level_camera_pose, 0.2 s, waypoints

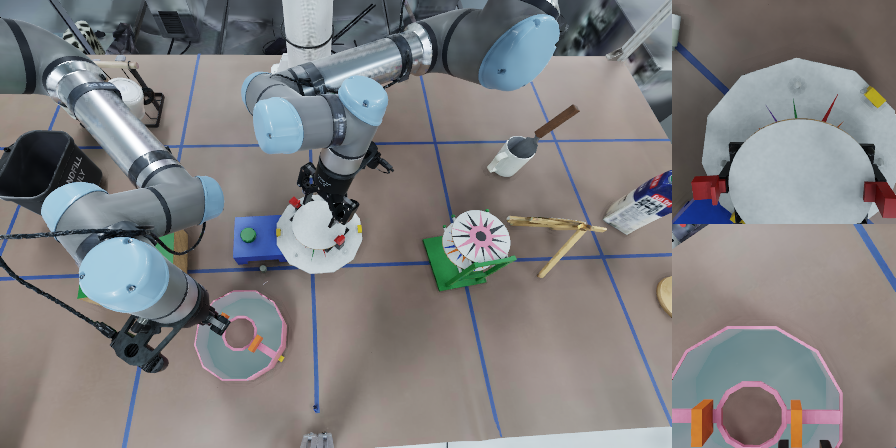R -219 661 99, 0 100 0, -87 0 50, 24. L -9 657 328, -22 97 -14, 73 6 -68, 76. Camera 823, 4 91 42, 100 -4 0
R445665275500600500413500550024 L498664332478597486573506432076

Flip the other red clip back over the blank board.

L493664336488596476573492432076
